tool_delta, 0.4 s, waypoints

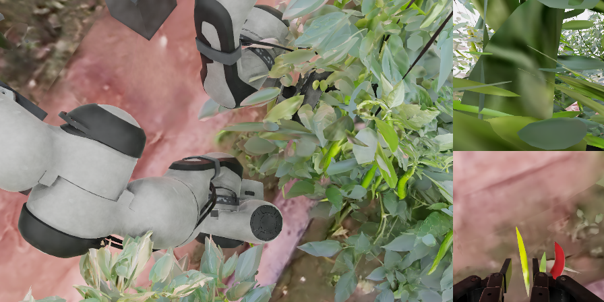R -6 1401 163, -23 96 15, 78 10 62, 29. L 293 941 253, 84 -11 -53, -45 41 -79, 9. Camera 1431, 0 97 23, 100 0 0

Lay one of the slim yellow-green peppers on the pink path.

R497499526500500500501 L498495505498498499491
